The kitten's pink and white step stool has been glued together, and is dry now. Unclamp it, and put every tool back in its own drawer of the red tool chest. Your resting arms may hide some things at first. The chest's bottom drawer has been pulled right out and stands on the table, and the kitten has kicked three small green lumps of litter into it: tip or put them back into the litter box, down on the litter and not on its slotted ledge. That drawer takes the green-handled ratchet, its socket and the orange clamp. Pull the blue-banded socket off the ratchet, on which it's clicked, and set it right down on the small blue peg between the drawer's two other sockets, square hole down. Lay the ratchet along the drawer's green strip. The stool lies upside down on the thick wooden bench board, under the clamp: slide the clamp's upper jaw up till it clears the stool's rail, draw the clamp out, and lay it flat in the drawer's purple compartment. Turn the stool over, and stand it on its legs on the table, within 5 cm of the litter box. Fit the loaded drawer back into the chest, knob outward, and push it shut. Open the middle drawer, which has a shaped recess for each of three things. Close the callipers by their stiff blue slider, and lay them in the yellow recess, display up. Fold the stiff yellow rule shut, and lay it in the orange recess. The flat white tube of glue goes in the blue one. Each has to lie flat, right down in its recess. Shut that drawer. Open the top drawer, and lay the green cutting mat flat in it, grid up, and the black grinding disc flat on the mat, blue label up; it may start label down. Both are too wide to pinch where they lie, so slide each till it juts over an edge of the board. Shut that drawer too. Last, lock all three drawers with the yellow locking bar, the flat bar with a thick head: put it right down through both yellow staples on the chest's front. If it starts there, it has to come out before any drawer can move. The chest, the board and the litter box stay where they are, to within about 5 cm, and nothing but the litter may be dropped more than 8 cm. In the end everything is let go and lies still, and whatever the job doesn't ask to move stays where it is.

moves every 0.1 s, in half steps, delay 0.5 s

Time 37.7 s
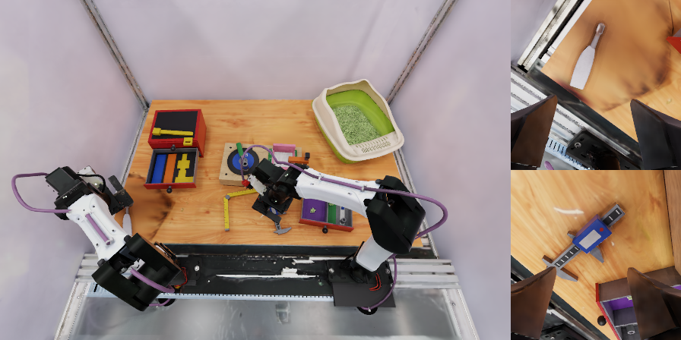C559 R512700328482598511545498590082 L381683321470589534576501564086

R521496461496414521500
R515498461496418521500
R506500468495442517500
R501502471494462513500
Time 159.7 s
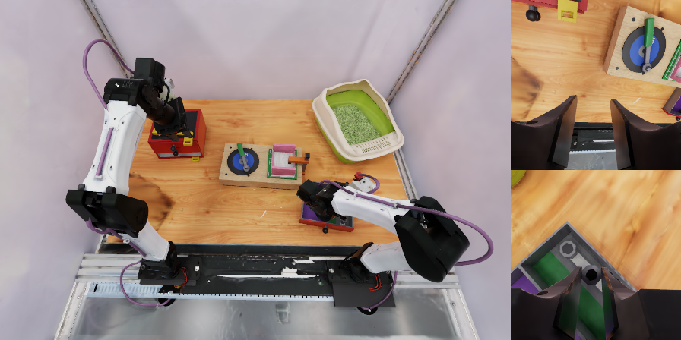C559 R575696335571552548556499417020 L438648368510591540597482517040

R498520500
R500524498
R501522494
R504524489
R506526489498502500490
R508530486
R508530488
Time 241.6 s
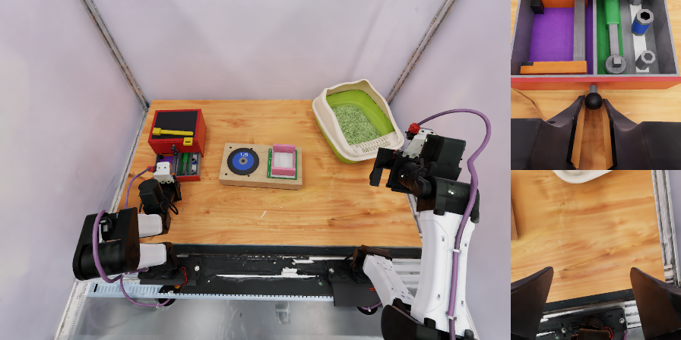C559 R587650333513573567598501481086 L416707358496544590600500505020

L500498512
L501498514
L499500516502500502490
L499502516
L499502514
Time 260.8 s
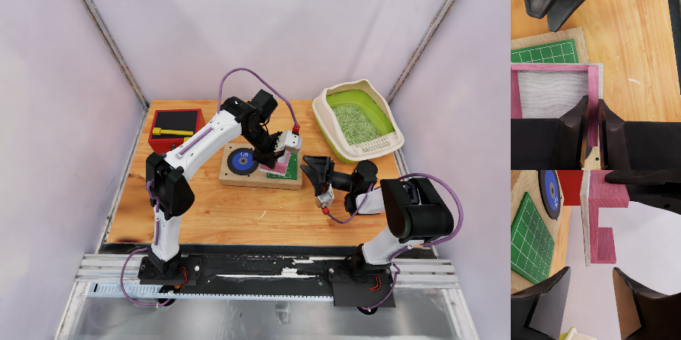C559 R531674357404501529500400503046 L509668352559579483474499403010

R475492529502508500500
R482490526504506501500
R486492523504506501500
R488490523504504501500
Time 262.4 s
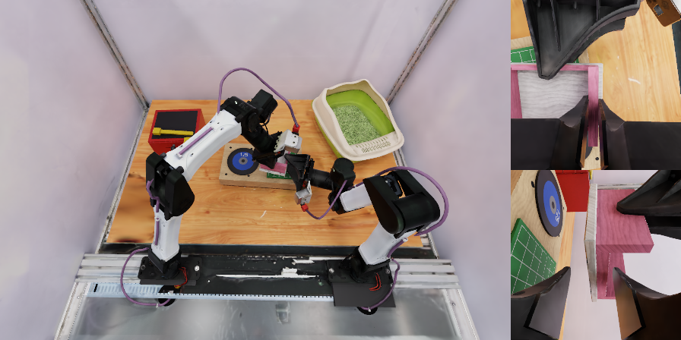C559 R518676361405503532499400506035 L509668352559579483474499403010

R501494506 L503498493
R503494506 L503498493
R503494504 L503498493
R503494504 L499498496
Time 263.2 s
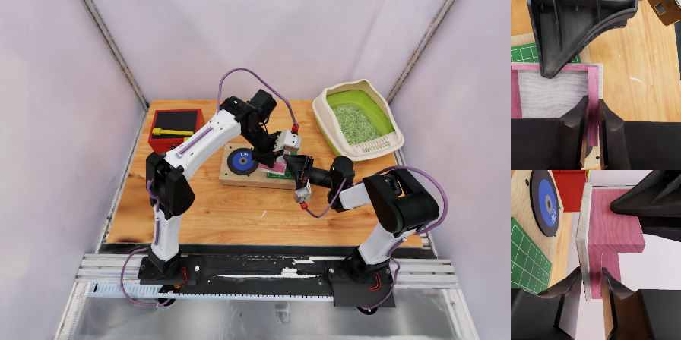C559 R518675362405502531499400504019 L508668353559579484475499403010

R502494502 L501498496
R500496502 L501498496
R500496502 L501498496
R500496502 L501498496
R502496502 L501498496
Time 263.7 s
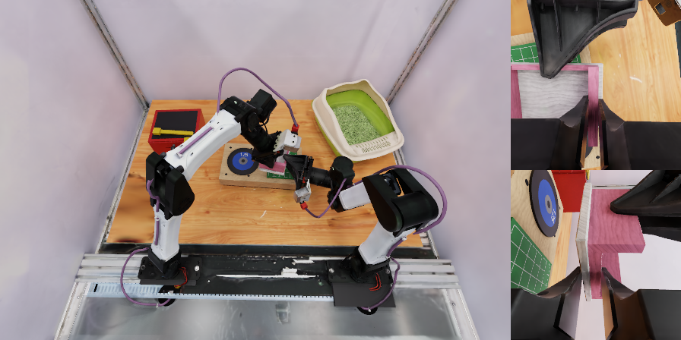C559 R517675362405502531500400504019 L508668353559579484475499403010

R502496502 L501498496
R502496502 L501498496
R500496502 L501498496
R500496500
R500496500 L502498498
R502496502
R502496502
R502496502
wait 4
L502498498500500498526
L502498498500500498526
L502498498500500500524
R494504489500492498490
R493506487499492496490 L497500505
R492506487499492496490 L497500505
R493504487499492496490 L497500505
R494506489499492496490 L497470505
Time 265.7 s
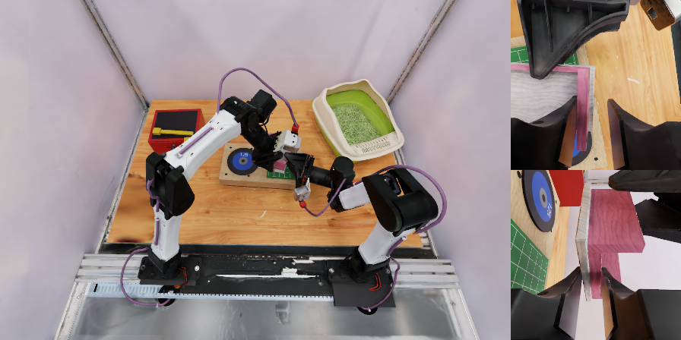C559 R518674364406500535501400504019 L508668352559578482475498403035

R497506493500494498490 L497438505
R495506493 L464434517505482503500
R497506494 L432458527505464505500
R498506498 L404514528498452513500
R500504500 L396526542502444512500
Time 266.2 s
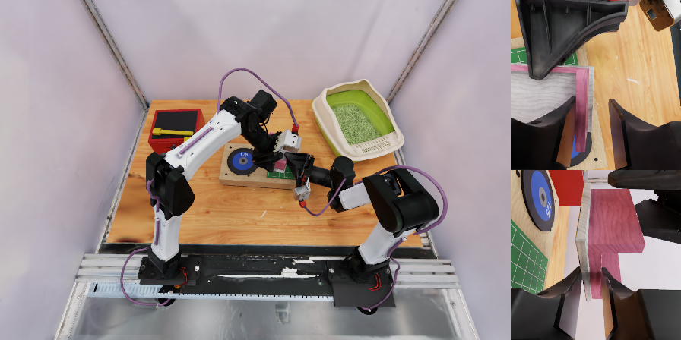C559 R518674363406501535501400504019 L508668352559579482474497403036

R518508499480506504490 L407520560513444506500
R536514499463514509490 L416522564517444503500
R560518495438524518490 L427524565517448503500
R579522489421532525490 L431522564515450503500
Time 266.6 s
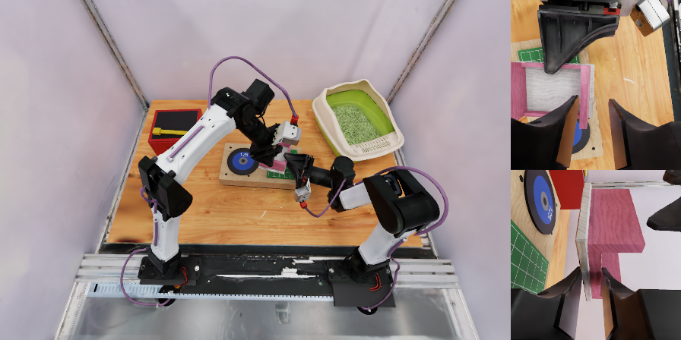C559 R518674363405501533500400503019 L503659350560579486482496402036

R585528488409536533490 L427522567516448501500
R586534490403538536490 L417526566516444501500
R586536492400540543490 L414526563516444501500
R588532490399540545490 L418518564516446501500
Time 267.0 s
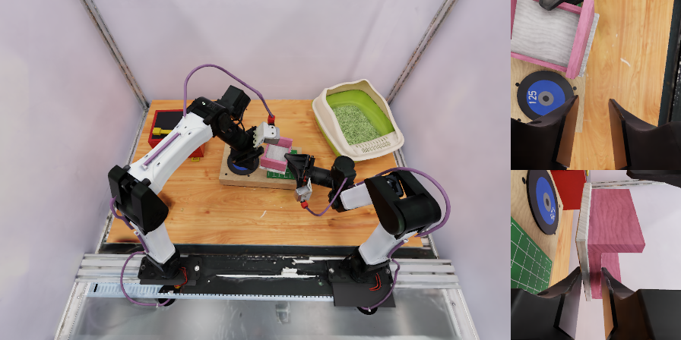C559 R522674362407502536504402517019 L488663352559581503509497400036

R587522486400540551490 L425516565518448501500
R585518484400540555490 L420520564516448501500
R580524481401540559490 L412524563516444501500
R578534479400540563490 L406524562516442501500
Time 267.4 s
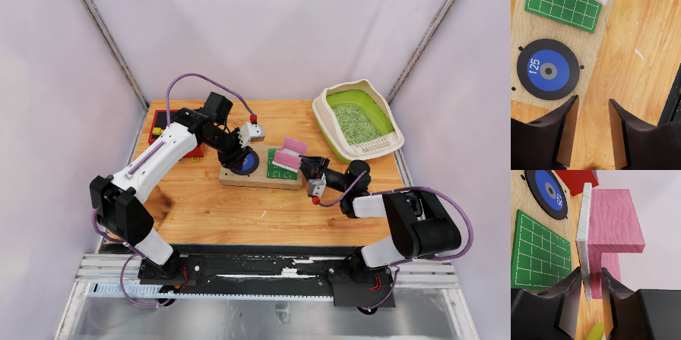C559 R534674360414505550524417550019 L477667355556581517531499405036

R578542479403540569490 L412520561516444501500
R576544480408540572490 L418516560516448501500
R573540474414540575490 L414516561518446499500
R567538465421538576490 L404520561518442499500
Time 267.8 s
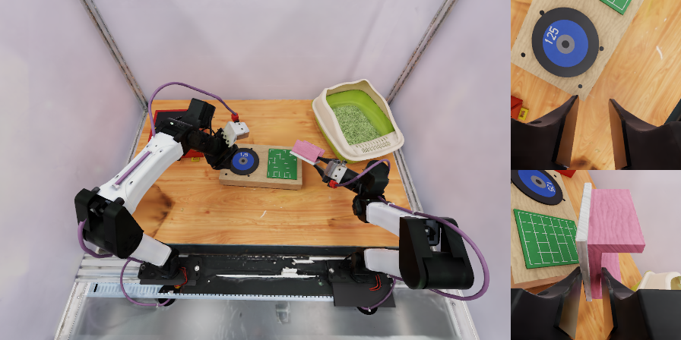C559 R547672359423508564552449569019 L467670358551580531551501414036

R562534450428536581490 L401520557518442499500
R557536436430536582490 L405516558518444499500
R555532435433536588490 L388518564522434498500
R551524438437536589490 L366526568526422495500
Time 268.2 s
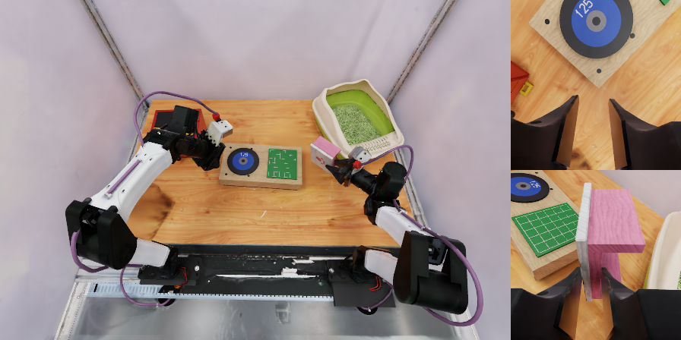C559 R559675359435513575574490567019 L458673361544579542567503425036

R550520452442534592490 L342532570527410493500
R550524460444534594490 L333528574531406492500
R552538472447534597490 L349516573533414494500
R554550482451536599490 L364508568534424496500
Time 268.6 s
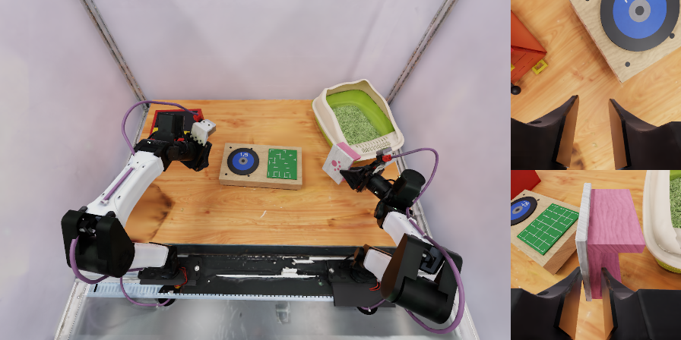C559 R572677353448516584583535544019 L446677365534577554583503444036

R559554499459536597490 L405498556528446499500
R561548513468536591490 L435496545521464502500
R559538520476536580490 L458496534515478503500
R559528522483536570490 L464500525511484504500
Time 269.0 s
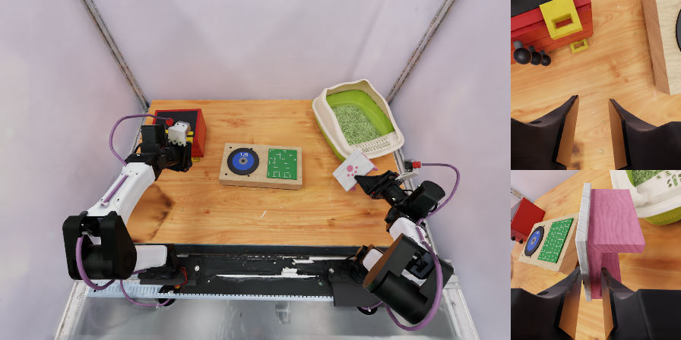C559 R584679349461519590568572515019 L426685369513572568598501481036

R548514526491530550490 L467504520507486505500
R540510529496524535490 L466508516505486505500
R524504532499516518490 L470506514503488506500
R516502534503510507490 L478502510503492506500
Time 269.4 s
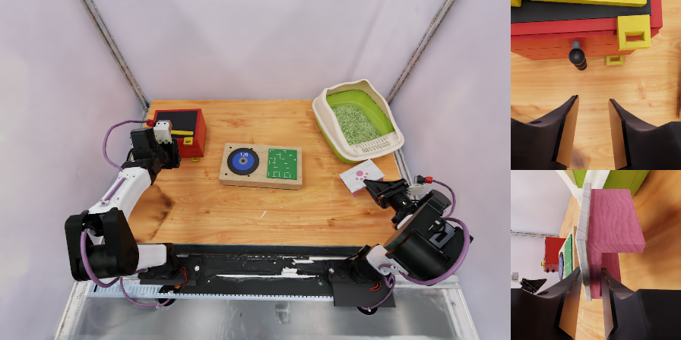C559 R594690349469524592527595485019 L419685374503566575600498498036

R511502535504506501490 L487496507503496504500
R505506536506504499490 L495496505
R504508534
R504506534506504497490
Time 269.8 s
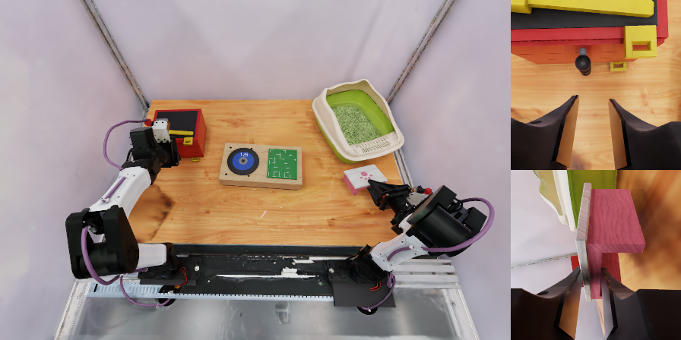C559 R599695352475524594501597476019 L416686376498565576600499503036

R504504534506504497490
R504506532
R504504524
R505504515
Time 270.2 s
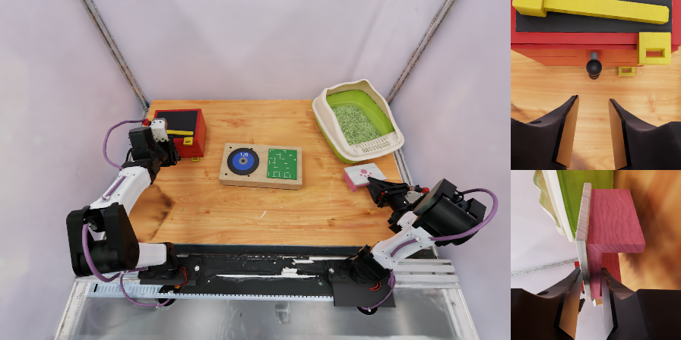C559 R599697356475524594500597476019 L415685377496563577600501504036

R506502509
R505502507
R503502507
R503502507
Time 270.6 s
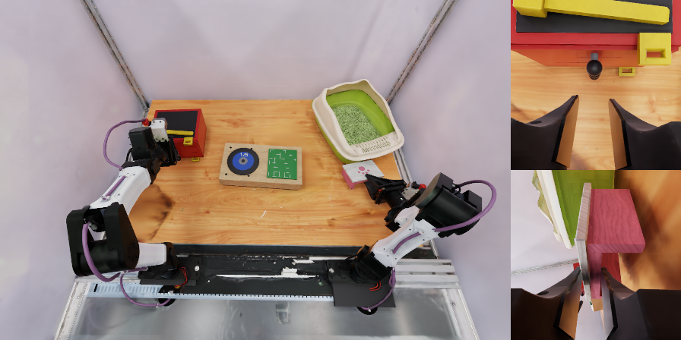C559 R599698360475522594502598478019 L415685377496564577600501504036

R503502506
R503502504
hold
hold
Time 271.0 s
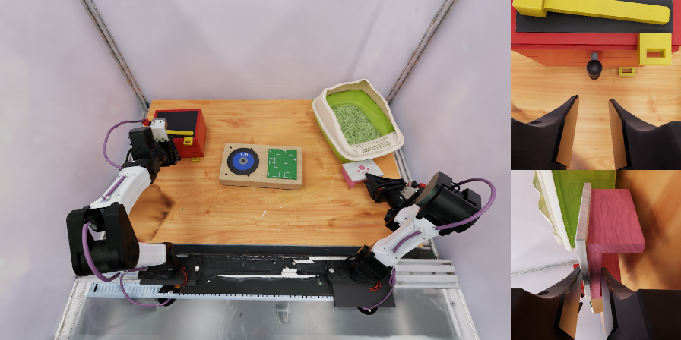C559 R599698360476522595502598478019 L415685377496564577600501504036

hold
hold
hold
hold
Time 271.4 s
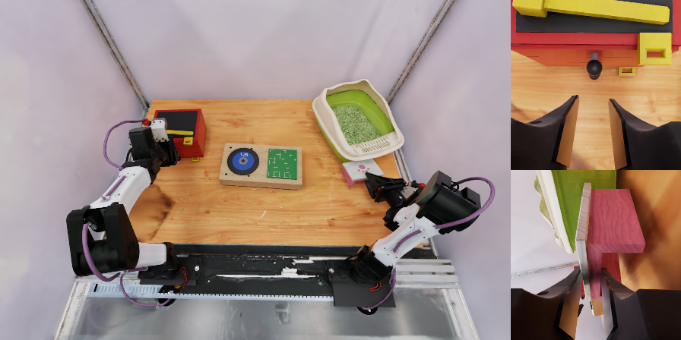C559 R599698361477521595501598478019 L415685377496564577600501504036

R500502500498500500540 L499504525
R500502500498500500540 L497512547
R505502483498500500536 L496516568
R508504464 L497508580508500500500
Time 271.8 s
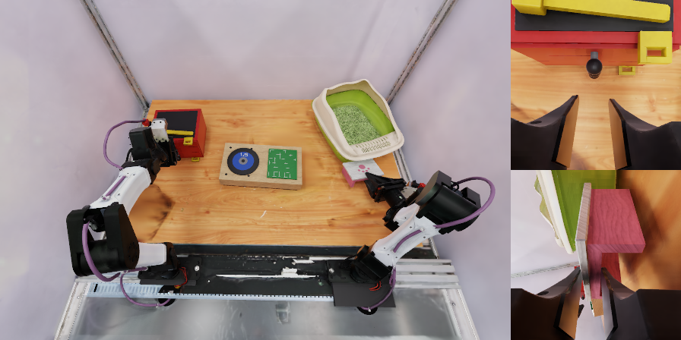C559 R599698361477521595501598478019 L415686376496564577600501504036

R510502447 L500490565513502502500
R506502436 L503476546514502501500
R495500432502494500500 L503470528514502501500
R488500433502490500500 L504470522514502501500
R482500448502490500500 L504472520513502502500
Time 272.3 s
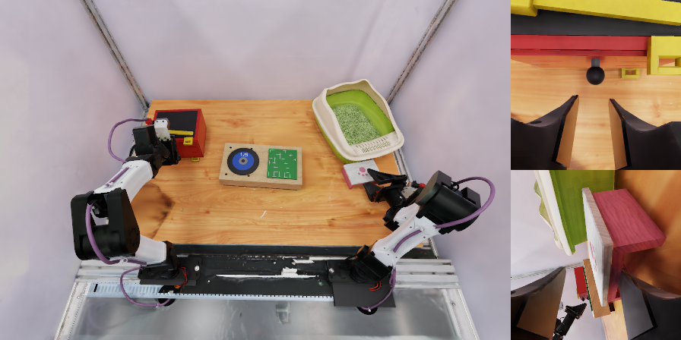C559 R600698360478522595500597477058 L414692382497569573600500504036

R479498465502490500500 L505474517513502502500
R476498478502490502500 L505478515510500500500
R476498482500490502500 L502480512508500500500
R478498482500492502500 L503484507
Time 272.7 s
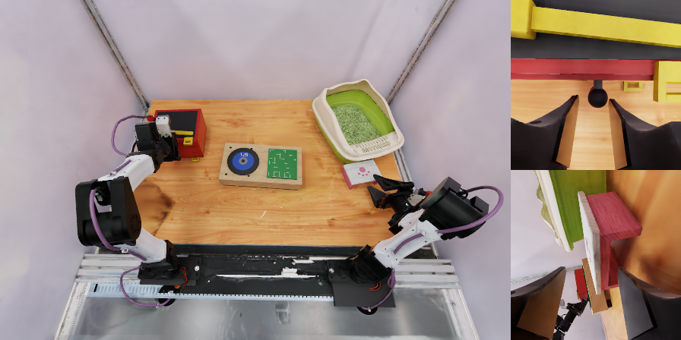C559 R604699353482522596500597477058 L413693385497567574600500504036

R481498483500494502500 L503488504
R483498485 L504494501
R490500490 L504496499
R495500495 L504496499
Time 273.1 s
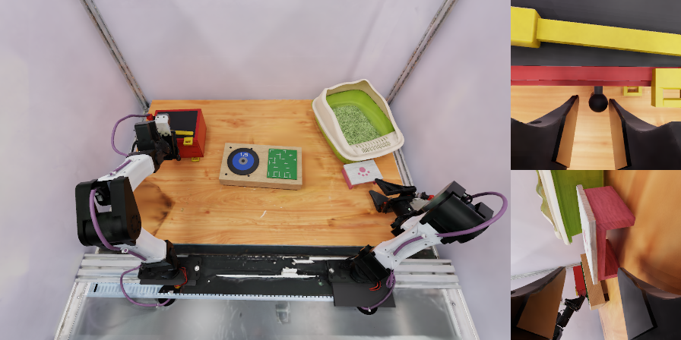C559 R604699351480522595501597478058 L413691387496565576600501504036

R500498500 L502496498
hold
hold
hold
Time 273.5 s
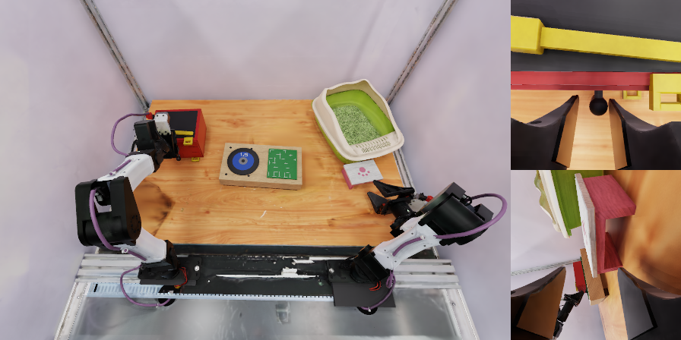C559 R602699349478522595500597477058 L413690388496564577600501504036

L500504498
L500506498
L500506498
L500504498
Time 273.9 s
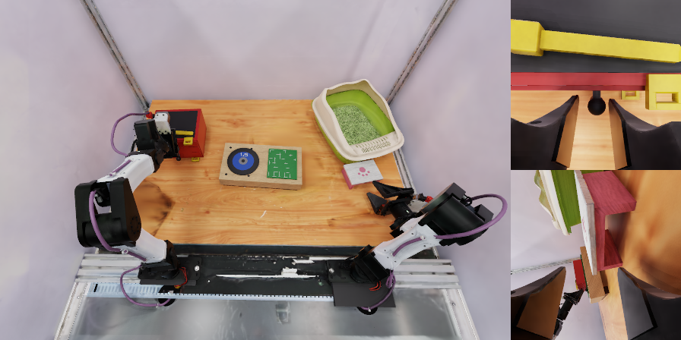C559 R602698349477522595501598478058 L414689388496563578600501504036

L500504498
L500504498
L500504498
L500504498
L500504498
L500504498
L500504498
L500504498
R468496504493496495500 L500504498498500500464
R434490508484490491500 L500504498498500500464
R418488509480488490507 L501504471496500501476
R420498507476490490507 L496506446492498501481
R427518499469494496506 L497508417488498502481
R422530494463496497500 L499508398488500502480
R423528492464494494505 L499508394488500500490
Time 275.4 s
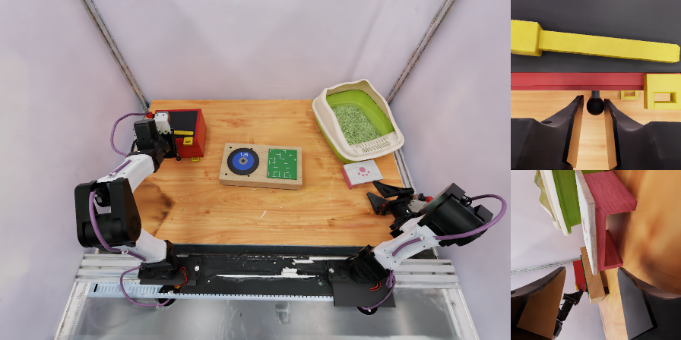C559 R599697349477523594503597477058 L414689388498563578600500503020

R431526489466496492500 L499508396488500500490
R440530495464498491506 L499508398488500500490
R443530502463496489500 L497508399488500500490
R448520524462494483500 L498508401488502500490
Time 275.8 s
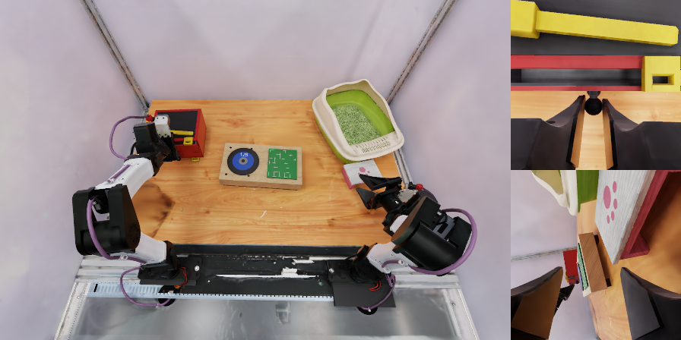C559 R585691352471530591514595473065 L415689380497566575600501504020

R457506545465492478500 L498508401490502500490
R465496562471492473505 L499508407490502500490
R472502566470492471505 L498508411490502500490
R473512554470492471507 L497506442494502499490
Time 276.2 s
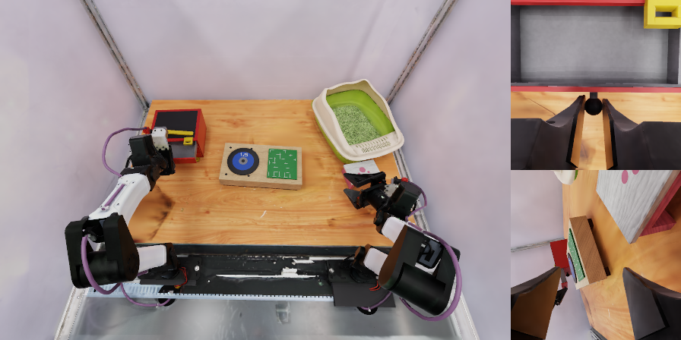C559 R571692351466543583523590462071 L415689363496571571600501505020

R473512542472490471500 L496506468
R464508535474486468500 L496504489
R453506533473482464500 L497504494
R453504533475482464500 L497504494
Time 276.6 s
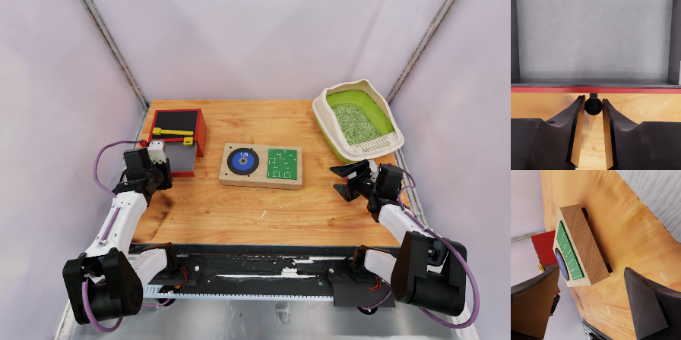C559 R564690359465554576533584456076 L415689350496574567600501504020

R460506528477482466500 L497504494
R473510527479484465507 L497504494
R476512533479484463507 L497504494
R467506551478476457506 L497504496
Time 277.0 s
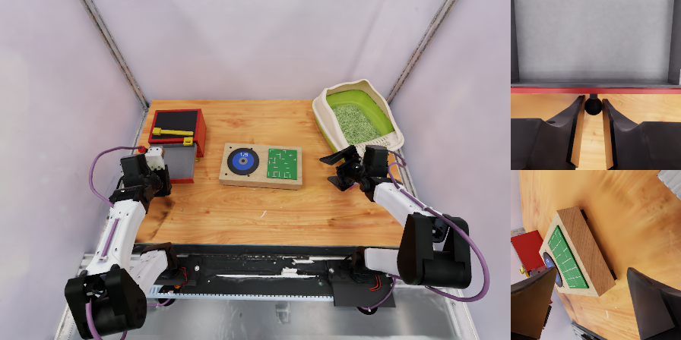C559 R556688367466565568547574452079 L415689347497575566600501504020

R460498567477470451500 L497504496
R443494574476460439500 L497504496
R430496570475452429500 L497504496
R419500554473446422500 L497504496
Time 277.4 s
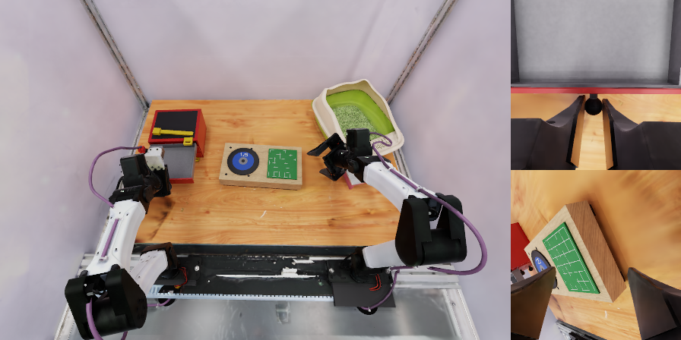C559 R547687374470575558562562452085 L415689347497575566600501504020

R419504537474444415500 L497504496
R444510517475450419500 L499504496
R468514502477456423500 L499504496
R507520480477472441500 L499504496
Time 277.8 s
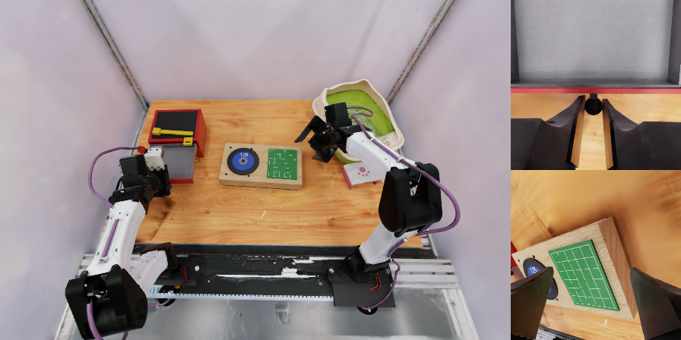C559 R536682389476583551580547462086 L415689347497575566600500504020

R533524469479484455500 L499504496
R547526459480494467500 L497504496
R539518468485496476500 L497504496
R529512482491498483500 L499504496
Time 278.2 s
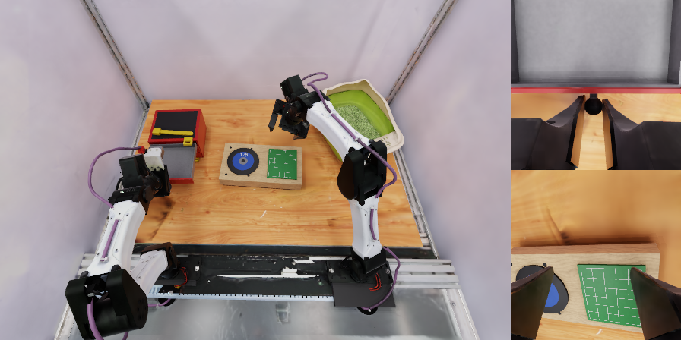C559 R516679401489589544597520485086 L415689347497574567600500503020

R524510487493498485500 L499504496
R517510491496500489500 L497504496
R509506496497500493500 L499504496
R504506501 L499504496
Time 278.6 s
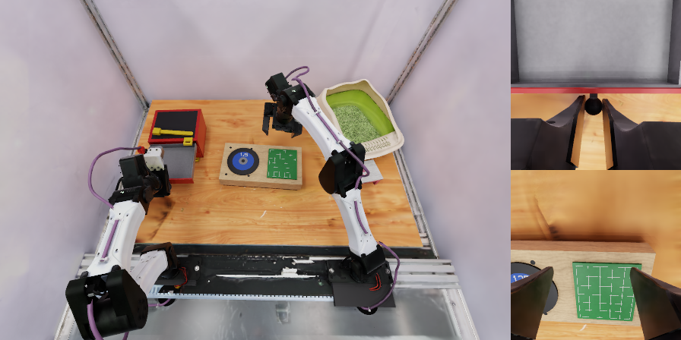C559 R517681398498592539599506491086 L415689347498574567600500503020

R501504504 L499504496
R498504502 L499504496
L499504496
R496498503 L499504496
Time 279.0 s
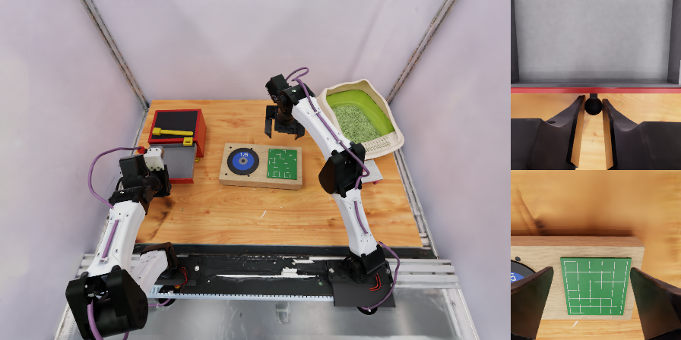C559 R520681397503593536600500491086 L415689347498574567600500503020

R496496503 L497504496
R496498503 L497504496
L499504496
L499504496
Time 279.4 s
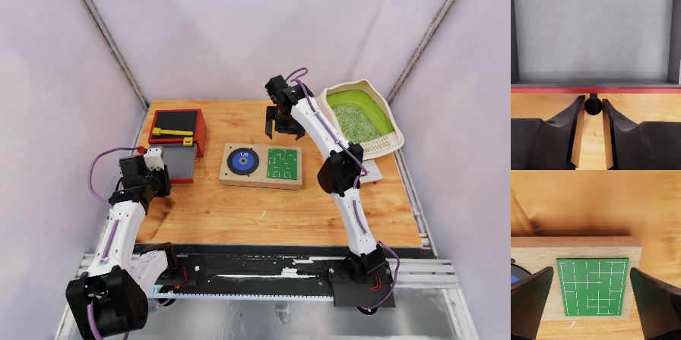C559 R520682397505594535600498491086 L415689347498574567600500503020

L499504496
R500518498500500502484 L499504496498498502516
R500534498500500502484 L499504496498498502517
R502550498500500502478 L498486490498500500516
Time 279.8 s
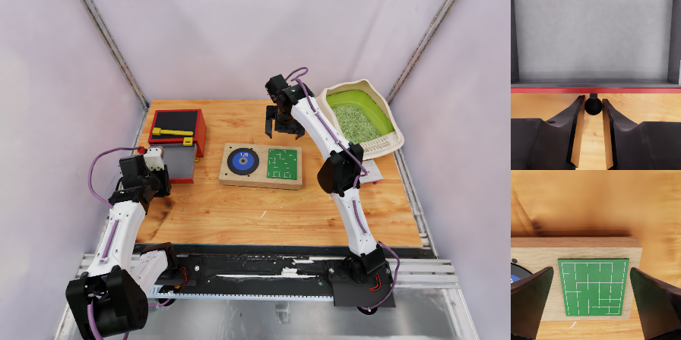C559 R520682397504593536600499491086 L415689347498574567600500503020

R497536507507500505488 L501474484
R491504516516500509492 L502462479493500497500
R491494516516500509500 L503444483
R494498513514500508500 L504454491
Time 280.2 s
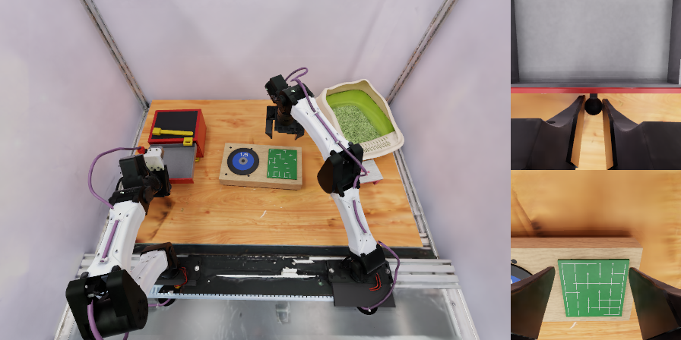C559 R520687396506594533600497492072 L415689347497573568600501503034

R494498511511500506500 L505474493
R494504511509500506500 L503494495
R494510511507500505500 L502496500
R495514505507500505500 L501492506
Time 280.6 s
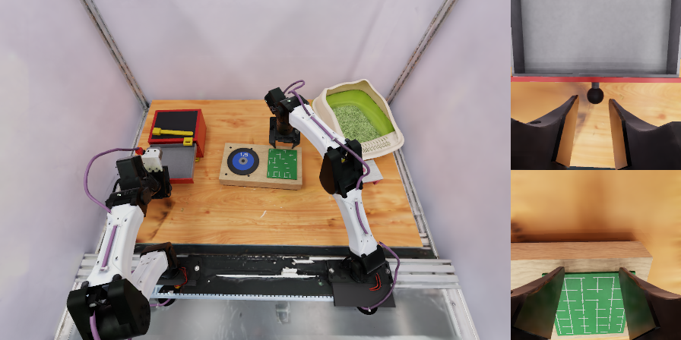C559 R521695395506595531600496492060 L415684344496574567600501504036

R496518499505500503500 L503492507
R493518485 L503492507
R493518473 L503494506
R493518463 L503496504
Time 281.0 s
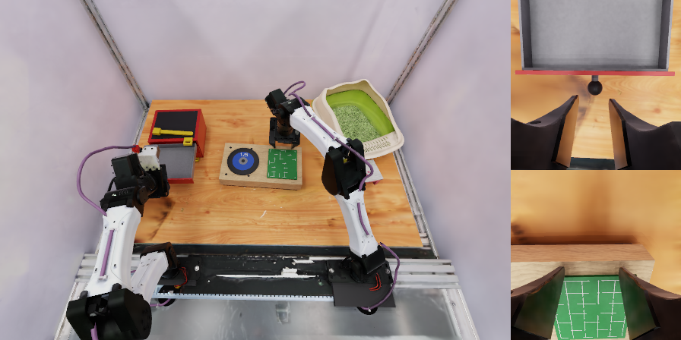C559 R520695395505594534600498492060 L415682343496575566600501504036

R495518452 L505498503
R495518440 L504500501
R493518430491498498500
R492518422489496498500
